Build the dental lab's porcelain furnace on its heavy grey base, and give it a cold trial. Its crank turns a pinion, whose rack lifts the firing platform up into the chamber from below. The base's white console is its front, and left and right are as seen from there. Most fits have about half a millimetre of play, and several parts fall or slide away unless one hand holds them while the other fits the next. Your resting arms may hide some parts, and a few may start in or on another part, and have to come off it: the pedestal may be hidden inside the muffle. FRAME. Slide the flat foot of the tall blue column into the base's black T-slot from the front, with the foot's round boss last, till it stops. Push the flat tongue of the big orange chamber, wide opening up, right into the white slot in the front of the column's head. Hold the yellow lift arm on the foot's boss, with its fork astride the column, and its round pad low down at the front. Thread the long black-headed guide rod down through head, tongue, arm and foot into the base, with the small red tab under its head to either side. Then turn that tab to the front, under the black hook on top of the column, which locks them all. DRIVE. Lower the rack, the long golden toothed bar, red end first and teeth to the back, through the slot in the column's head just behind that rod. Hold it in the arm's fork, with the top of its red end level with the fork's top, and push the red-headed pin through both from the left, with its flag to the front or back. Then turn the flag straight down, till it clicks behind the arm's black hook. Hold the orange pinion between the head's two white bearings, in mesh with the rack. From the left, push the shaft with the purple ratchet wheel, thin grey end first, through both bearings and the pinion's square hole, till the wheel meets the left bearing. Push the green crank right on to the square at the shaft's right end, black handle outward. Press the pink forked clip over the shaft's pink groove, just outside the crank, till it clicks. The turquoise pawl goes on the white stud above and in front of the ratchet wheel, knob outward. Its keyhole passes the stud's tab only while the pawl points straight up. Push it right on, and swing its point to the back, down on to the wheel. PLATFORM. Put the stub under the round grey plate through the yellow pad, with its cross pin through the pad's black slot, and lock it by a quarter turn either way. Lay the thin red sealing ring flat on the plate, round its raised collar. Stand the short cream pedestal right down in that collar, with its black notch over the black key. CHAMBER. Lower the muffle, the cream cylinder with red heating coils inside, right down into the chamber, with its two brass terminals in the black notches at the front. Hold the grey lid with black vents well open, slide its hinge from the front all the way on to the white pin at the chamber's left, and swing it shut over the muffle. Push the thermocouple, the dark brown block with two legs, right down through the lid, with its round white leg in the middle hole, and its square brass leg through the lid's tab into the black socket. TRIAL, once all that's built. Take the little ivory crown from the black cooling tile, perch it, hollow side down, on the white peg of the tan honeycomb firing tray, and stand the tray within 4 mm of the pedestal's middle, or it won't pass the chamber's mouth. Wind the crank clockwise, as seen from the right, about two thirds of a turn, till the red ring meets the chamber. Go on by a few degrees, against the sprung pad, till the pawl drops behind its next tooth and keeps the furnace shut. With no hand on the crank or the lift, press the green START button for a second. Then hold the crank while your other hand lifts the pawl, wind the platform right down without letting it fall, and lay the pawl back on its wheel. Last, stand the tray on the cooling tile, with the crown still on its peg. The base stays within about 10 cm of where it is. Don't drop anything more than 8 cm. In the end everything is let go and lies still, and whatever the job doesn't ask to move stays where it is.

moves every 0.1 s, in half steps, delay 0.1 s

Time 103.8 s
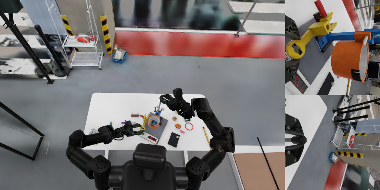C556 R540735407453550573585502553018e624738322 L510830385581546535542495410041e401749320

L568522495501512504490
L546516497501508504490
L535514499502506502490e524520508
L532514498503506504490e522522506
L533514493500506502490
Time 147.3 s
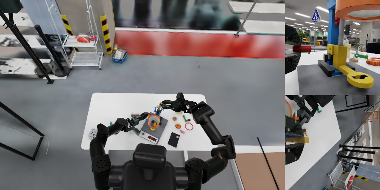C556 R542767411423549541547500588012e627749311 L523831422582511556495599487015e437763335

R500520498
R500520498
R500520498
R500518498
R500518498
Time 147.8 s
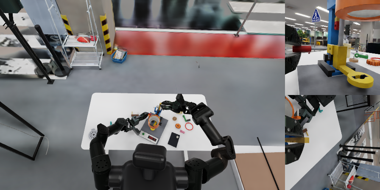C556 R542771411423549541547500588012e627750310 L523831422582511556495599487015e437763335

R500518500
R500520498
R500520498
R500520498
R500516498
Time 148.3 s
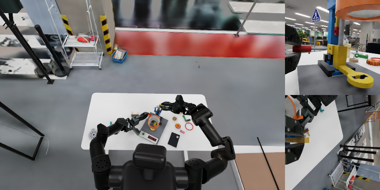C556 R542774411423549541547500588012e627751310 L523831422582511556495599487015e437763335

R500516498
R500518500
R500520498
R500516498
R500516498
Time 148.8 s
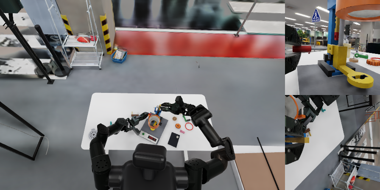C556 R542777411423549541547500588012e627752309 L523831422582511556495599487015e437763335

R500516498
R500516498
R500514500
R498516500
R498518498
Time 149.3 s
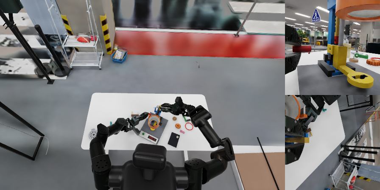C556 R542780411423549541547500588012e627753308 L523831422582511556495599487015e437763335

R500518498
R500518498
R500520498
R500518498
R500518498
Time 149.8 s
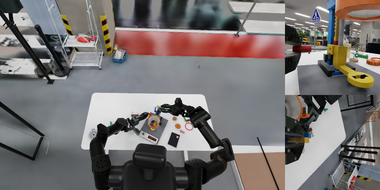C556 R542783411423549541547500588012e627754308 L523831422582511556495599487015e437763335

R500514498
R500510498
R500508498
R500508498
R500504498
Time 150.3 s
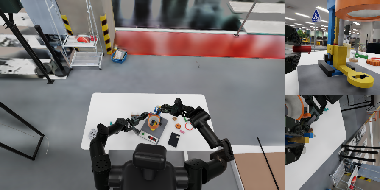C556 R542784411423549541547500588012e627755307 L523831422582511556495599487015e437763335

hold
hold
R500504498
R500508498
R500506498
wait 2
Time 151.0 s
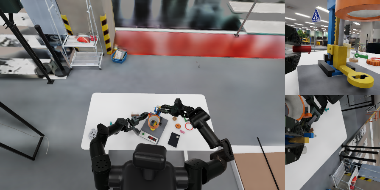C556 R542785411423549541547500588012e626755307 L523831422582511556495599487015e437763335

hold
L506500499
L511502496502502500490
L511502496
L509502494
L509502492
L511504492
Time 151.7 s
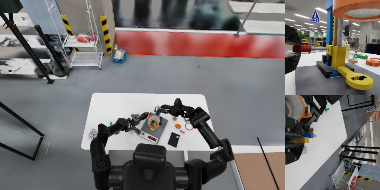C556 R542785411423549541547500588012e626755307 L525830422582510556495599489015e438764335

L509504492
L513504491
L516502489
L518502488
L520502486
